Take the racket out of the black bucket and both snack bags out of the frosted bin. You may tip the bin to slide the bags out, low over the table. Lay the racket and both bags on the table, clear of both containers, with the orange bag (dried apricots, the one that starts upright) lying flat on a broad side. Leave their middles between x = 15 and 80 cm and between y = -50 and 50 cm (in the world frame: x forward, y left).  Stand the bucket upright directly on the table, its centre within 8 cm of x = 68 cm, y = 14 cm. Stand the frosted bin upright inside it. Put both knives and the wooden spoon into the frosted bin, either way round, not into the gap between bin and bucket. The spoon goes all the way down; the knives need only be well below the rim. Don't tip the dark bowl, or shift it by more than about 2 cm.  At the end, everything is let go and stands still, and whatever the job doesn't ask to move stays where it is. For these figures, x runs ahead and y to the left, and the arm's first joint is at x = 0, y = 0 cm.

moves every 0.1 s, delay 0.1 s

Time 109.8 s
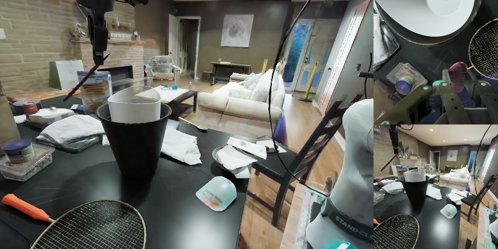C524 R442512383485597521557525422025e567465339

R511466583520469480490
R513477587521469481490
R517483589521469482490
R519486587521470483490
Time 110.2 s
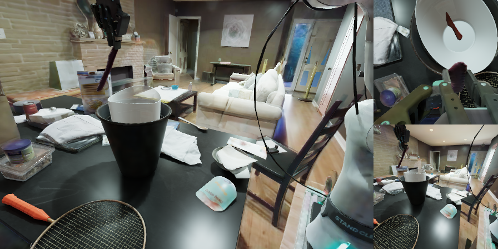C524 R447507404496594534586521453025e562469343

R521487584520471484490
R518487571517477488490
R516488558514482491490
R511489539511490496490
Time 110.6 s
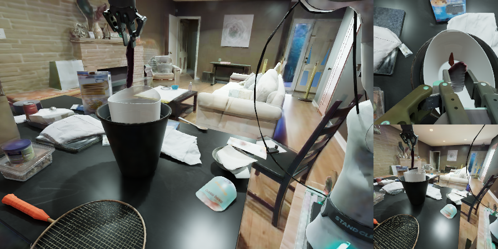C524 R452506423499589546598510481025e561470346

R508488526508495499490
R507487517506499501490e510494503
R507486514505501502490
R507486514505502503490
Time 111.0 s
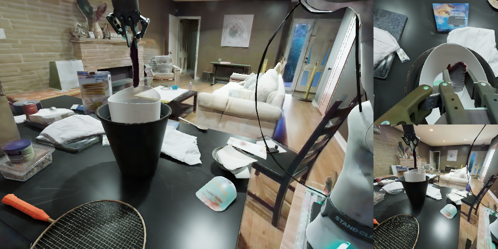C524 R452507426499587549599508488025e562470347

R508486513504503503490
R506488510503503503490
R504493506502502503490
R502498502502502502490
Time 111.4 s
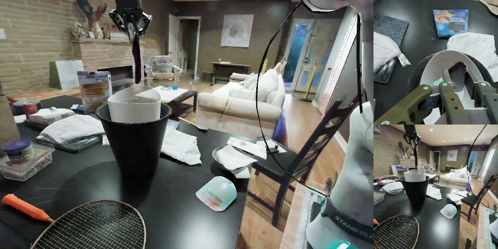C524 R454503429498586551599510487025e563469347

R500501500
R499503499
R499502500
hold
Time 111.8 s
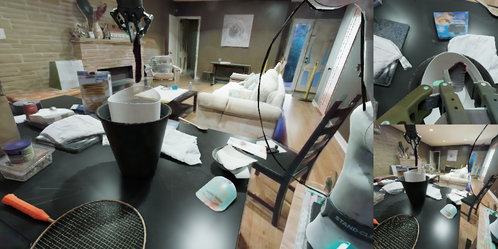C524 R455503429498585552598511486025e564468347

hold
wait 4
R498520500499500500490
R498540500498500500490
R498568500497500500490
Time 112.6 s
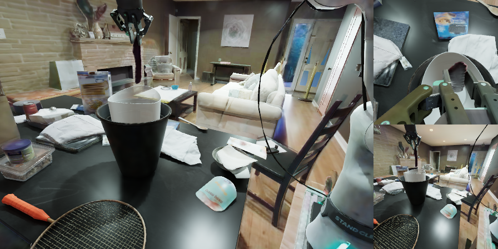C524 R454506429498585552598511486025e564468347

R500588499496500499490
R501598499495500499490
R502600498495500499490
R502599498495500500490
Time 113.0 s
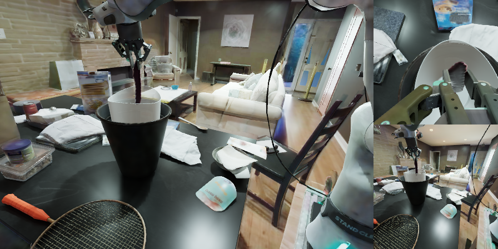C524 R453533429498587549599510486025e564469348

R501598499495500500490
R501593500494500500490
R501588501494501500490
R500574503494501500490
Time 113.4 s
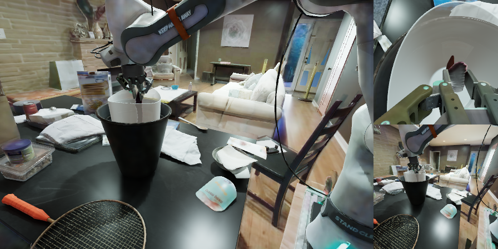C524 R454561428498590544599509487025e561472351

R499562504494500500490
R499553504493500500490
R498548504492500500490
R498545502491500500490
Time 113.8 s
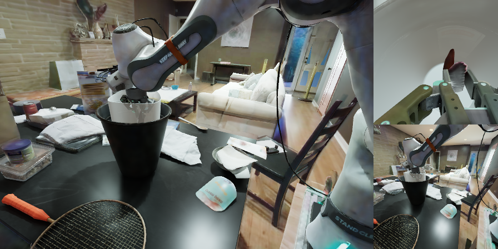C524 R455579430499592539599507486025e557477355

R497544502491499499490
R496532501493498499490
R494520501495498500490
R492509501497498500490
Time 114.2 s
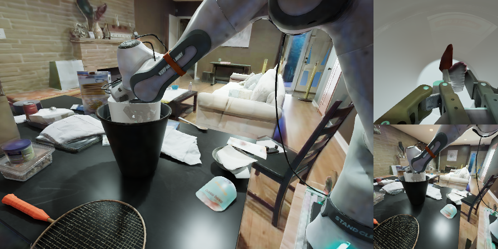C524 R457589430500594535599506485025e555480358

R492503501497498500490
R492502501497498500490
R493502501
R494503502
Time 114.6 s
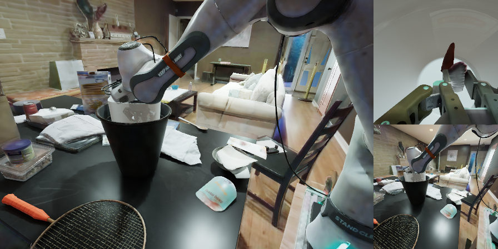C524 R455589429499594533599506487025e554481358

R496504502
R498504501
R500503500
hold
